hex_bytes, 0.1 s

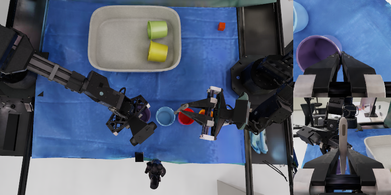R 112 651 108, -98 2 20, 20 -1 98, 10. L -45 822 90, 18 97 -16, -76 3 -65, 1. Camera 896, 0 98 21, 100 0 0

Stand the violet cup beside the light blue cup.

800800800800800800FFF7FE7EF8228277FA7F3FFF
